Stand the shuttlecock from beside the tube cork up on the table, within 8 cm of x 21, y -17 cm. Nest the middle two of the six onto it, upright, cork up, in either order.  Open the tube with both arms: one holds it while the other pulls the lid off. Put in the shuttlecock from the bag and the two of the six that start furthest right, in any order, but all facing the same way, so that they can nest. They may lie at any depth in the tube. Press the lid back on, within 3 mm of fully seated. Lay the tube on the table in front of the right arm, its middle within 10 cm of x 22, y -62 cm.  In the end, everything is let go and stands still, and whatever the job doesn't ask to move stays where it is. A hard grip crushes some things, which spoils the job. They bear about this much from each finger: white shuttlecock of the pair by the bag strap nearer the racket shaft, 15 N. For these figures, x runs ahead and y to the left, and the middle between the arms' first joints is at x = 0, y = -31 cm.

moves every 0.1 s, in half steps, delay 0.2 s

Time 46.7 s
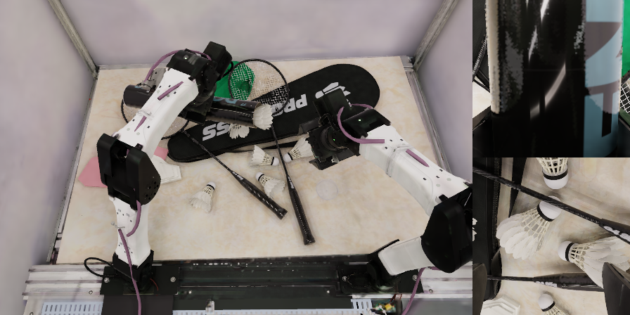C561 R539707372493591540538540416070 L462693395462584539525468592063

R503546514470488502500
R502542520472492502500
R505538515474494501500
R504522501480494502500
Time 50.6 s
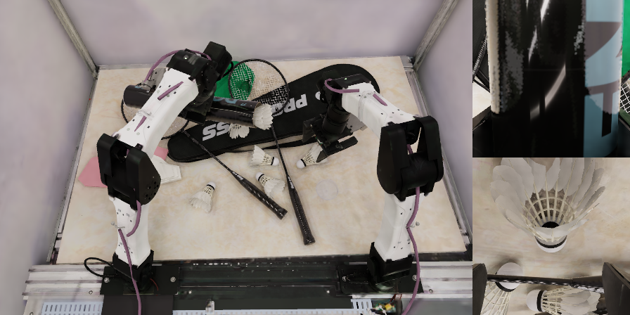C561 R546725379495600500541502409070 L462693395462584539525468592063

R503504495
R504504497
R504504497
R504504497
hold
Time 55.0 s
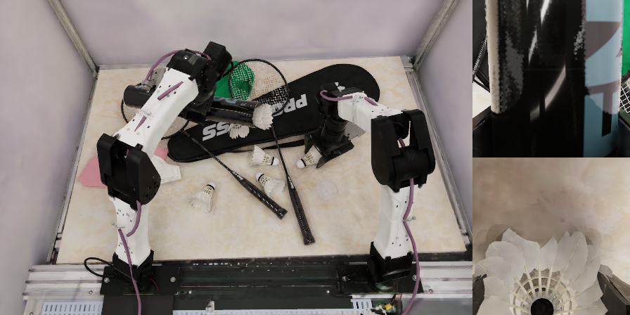C561 R549739380498600499547500412054 L462693395462584539525468592063

R498478492496500501495
R499460484494500499506
R495434487500502500500
R490418490508504500500
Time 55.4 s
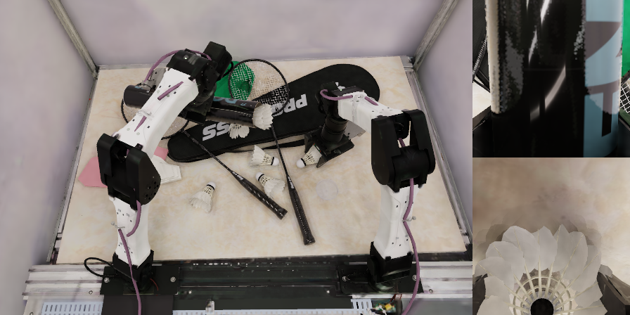C561 R549738379498600497547499412054 L462693395462584539525468592063

R486406503527508504500
R485398517544512507500
R482402522557514507500
R483416518558516506500
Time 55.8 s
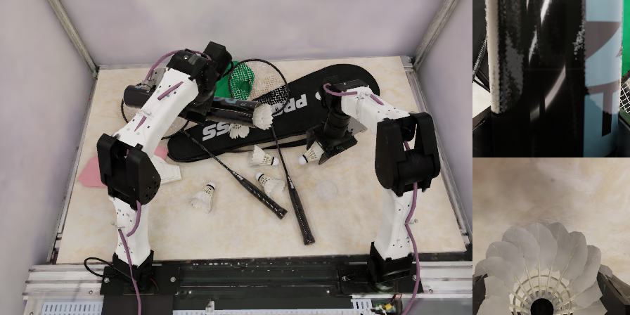C561 R549727380497600504545505411054 L462693395462584539525468592063

R485430515560518506500
R489434515562520505500
R493432514567520507500
R493426518571522506500
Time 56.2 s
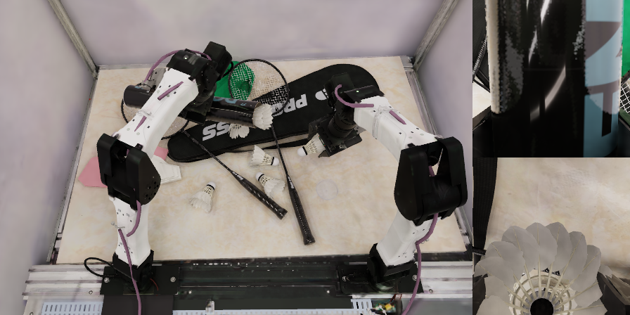C561 R547716377495596527540527413054 L462693395462584539525468592063

R494422520573522505500
R492418522573522507500
R495418524573522507500
R497416523571524510500
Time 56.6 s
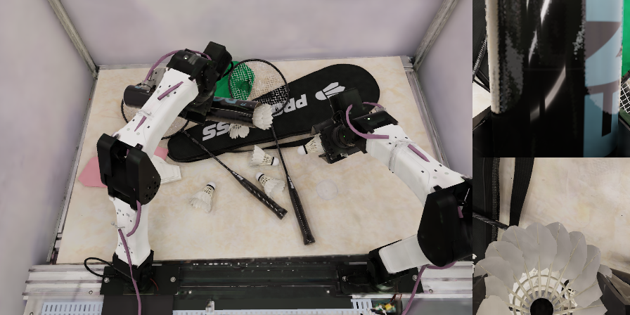C561 R547708375495585553534551421054 L462693395462584539525468592063

R498412521571524510500
R500410518573524509500
R501406516574526511500
R503404514574526513500
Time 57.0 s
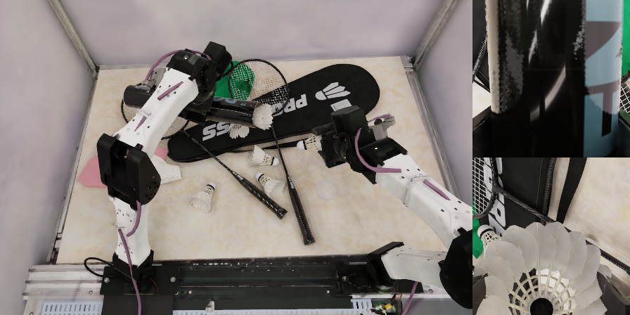C561 R546699374498566575529572437054 L462693395462584539525468592063

R502402512574526513500
R502404508577524515500
R501406504573522516500
R502406500571522516500
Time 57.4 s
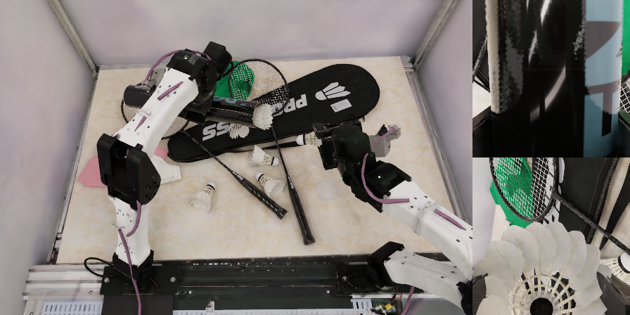C561 R544691372502542591524588458054 L462693395462584539525468592063

R496408501564520515500
R488414500558516514500
R482428504543514511500
R481444508533512510500
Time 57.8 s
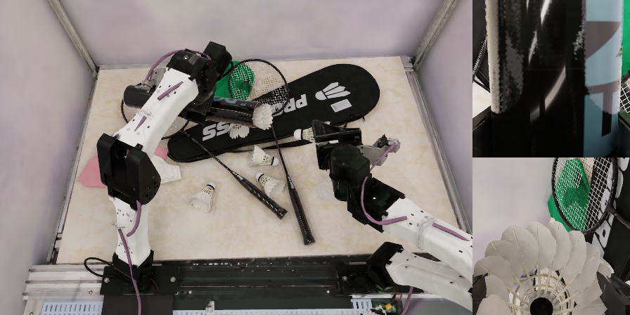C561 R542683372505518598520596481054 L462693395462584539525468592063

R481458508522510508500
R485462505518506508500
R487462505516506509500
R485460505515504511500
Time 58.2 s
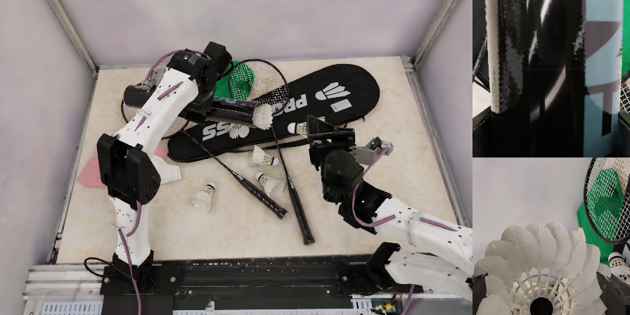C561 R538680373508510599520597489054 L462693395462584539525468592063

R483460506513504512500
R480460504513502512500
R484460503513502512500
R488464502512502510500
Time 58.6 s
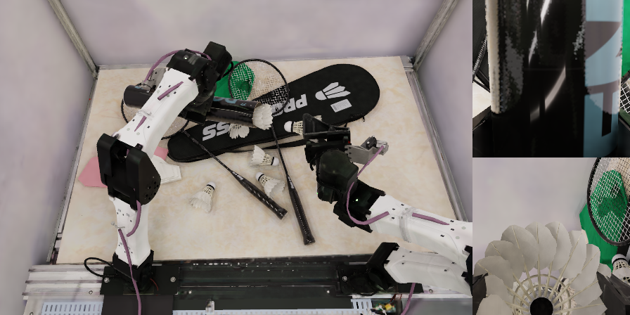C561 R536679374508509599520597490054 L462693395462584539525468592063

R494466501510502510500
R496466499510502510500
R496468499510502510500
R496470499510502510500
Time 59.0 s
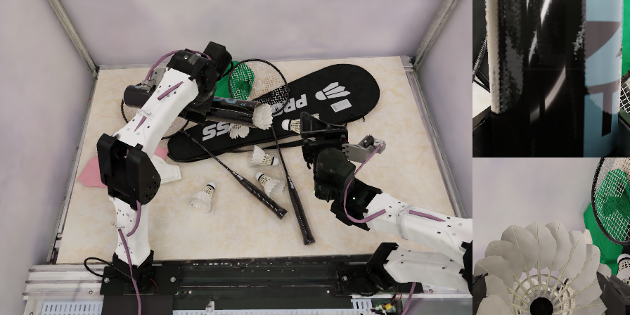C561 R535679374508508599520598491054 L462693395462584539525468592063

R495472497510502510500
R498474498508502509500
R498480500506502507500
R500488500
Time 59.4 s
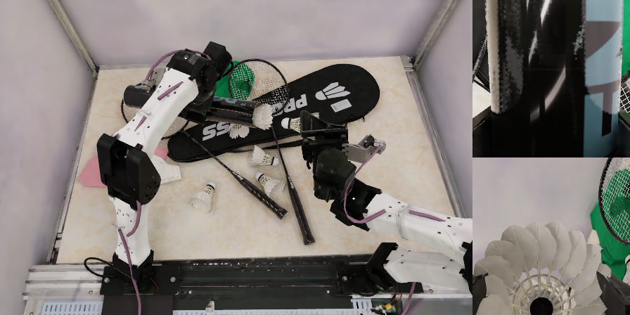C561 R535676374509505599517598493054 L462693395462584539525468592063

R500496500
hold
R500504500
R500506500
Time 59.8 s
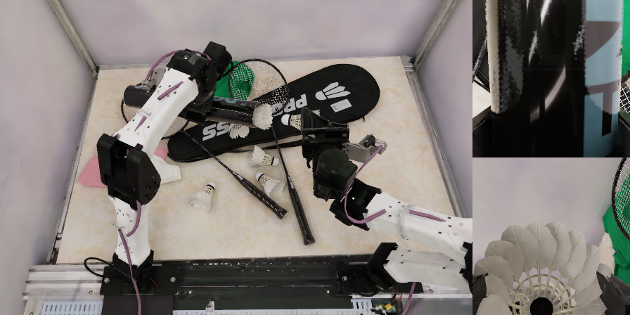C561 R535674374510504599515599495054 L462693395462584539525468592063

R500504500
R500506500
R500504500
R500504500
R500504500
R500504500
R495504503
R488504509502498502500
R481506514
R473502520
R467496519505500505500
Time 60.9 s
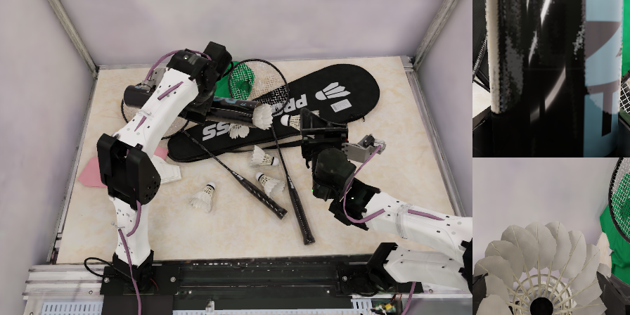C561 R534676375510505599516598494054 L462693395462584539525468592063

R461488518506502507500
R457486517508502507500
R458486515506502507500
R462488514506504507500
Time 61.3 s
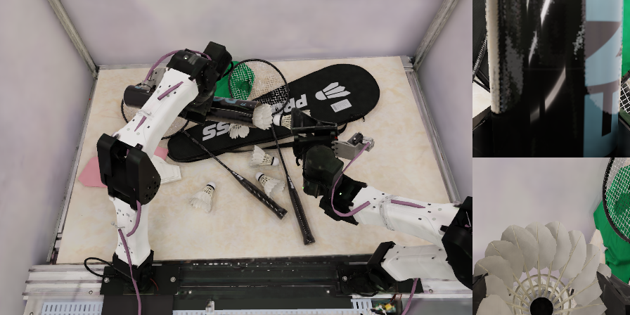C561 R528679378509506599518598493054 L462693395462584539525468592063

R462490514505504505500
R462492514505502505500
R460496512505502505500
R462496514505502505500
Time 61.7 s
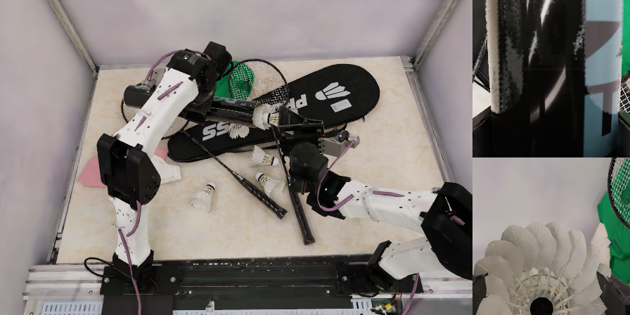C561 R521680380508505600518598493054 L462693395462584539525468592063

R464494512505504505500
R473490510505504505500
R479490506503504505500
R483490506503504505500
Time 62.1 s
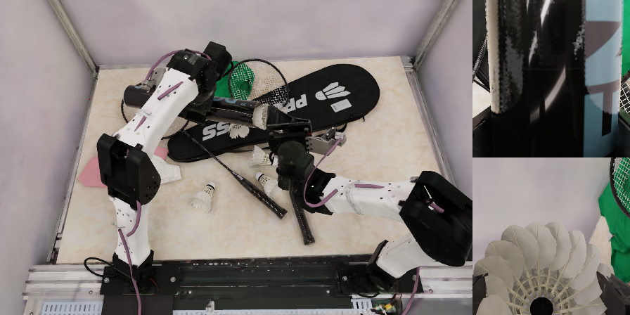C561 R515682382508505600518598493054 L462693395462584539525468592063

R483492506
R483498506
R485500505
R485498505
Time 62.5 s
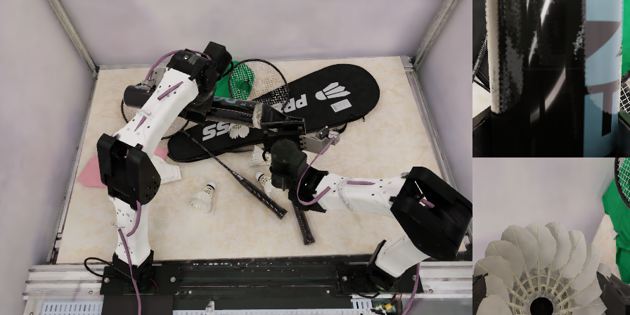C561 R512682383508505600517598493054 L462693395462584539525468592063

R485496505
R488496502
R494494501
R498494498
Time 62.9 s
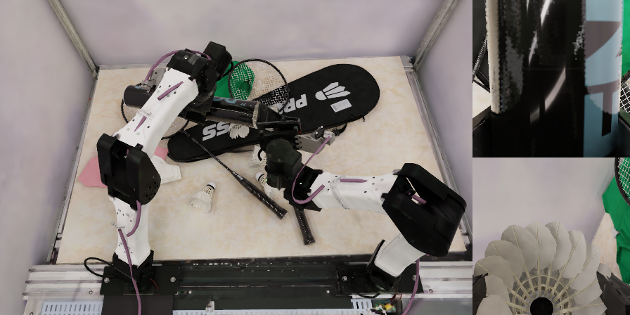C561 R510682384509505600517598494054 L462693395462584539525468592063

R498494498
R498494498
R498494498
R498494500
R500494500
